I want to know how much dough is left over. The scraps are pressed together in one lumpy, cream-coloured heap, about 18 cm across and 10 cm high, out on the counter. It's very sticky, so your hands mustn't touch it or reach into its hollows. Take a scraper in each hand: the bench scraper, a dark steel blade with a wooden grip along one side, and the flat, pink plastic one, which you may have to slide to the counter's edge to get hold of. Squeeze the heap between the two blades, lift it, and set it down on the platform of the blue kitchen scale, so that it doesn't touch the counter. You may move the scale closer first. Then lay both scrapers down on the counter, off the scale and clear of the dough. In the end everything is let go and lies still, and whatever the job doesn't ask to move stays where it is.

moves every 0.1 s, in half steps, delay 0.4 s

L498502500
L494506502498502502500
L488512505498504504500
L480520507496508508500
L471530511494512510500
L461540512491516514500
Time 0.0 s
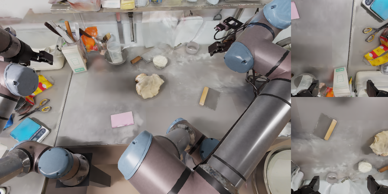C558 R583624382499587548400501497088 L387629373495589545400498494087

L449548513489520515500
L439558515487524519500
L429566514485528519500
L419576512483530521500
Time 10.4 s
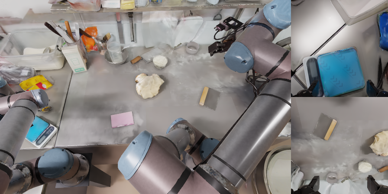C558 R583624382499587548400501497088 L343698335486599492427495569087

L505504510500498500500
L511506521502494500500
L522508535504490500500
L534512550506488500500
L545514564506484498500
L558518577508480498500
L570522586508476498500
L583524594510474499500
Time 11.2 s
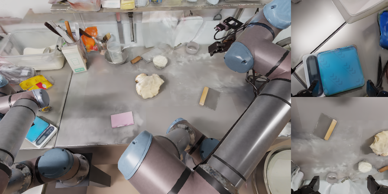C558 R583624382499587548400501497088 L345699337486599493426494567087

L599528601510472499500
L613530604510468497500
L627534604510466497500
L641536603510464495500
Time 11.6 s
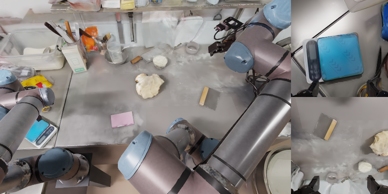C558 R583624382499587548400501497088 L352701347487599495421492560087

L653538598510462495500
L666540592510462495500
L676542583510460495500
L685542573508460492500
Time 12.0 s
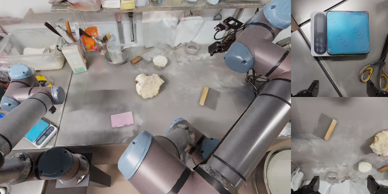C558 R583624382499587548400501497088 L365705359488599498413491549087

L691544562506458492500
L696544550506458492500
L698546538504458492500
L699546524504460492500
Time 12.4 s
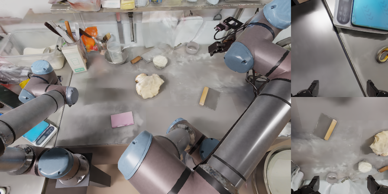C558 R583624382499587548400501497088 L385710370491600501406491534087

L696546512502460492500
L692544498502462492500
L685542487500464494500
L675542479500464494500
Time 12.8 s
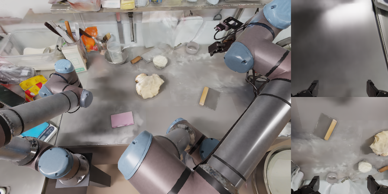C558 R583624382499587548400501497088 L408715376494600502402494517087

L666540470498466494500
L652538466498468494500
L638534461498472496500
L622530460498474496500
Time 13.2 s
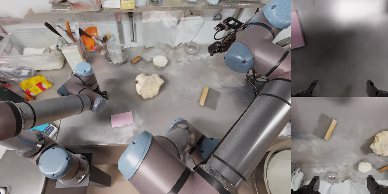C558 R583624382499587548400501497088 L431720376497600502400497501087

L606528461498478498500
L588524464498482498500
L570518471498486498500
L549514478498490498500
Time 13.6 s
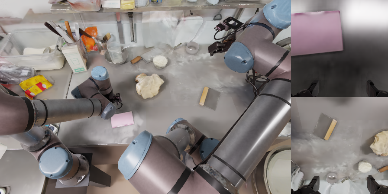C558 R583624382499587548400501497088 L449725372499600501401499488087

L531508486500494500500
L518506491
L510504495
L504502498
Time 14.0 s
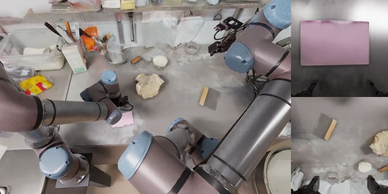C558 R583624382499587548400501497088 L459727368500600500402500481087

hold
hold
hold
R502510500 L500508496
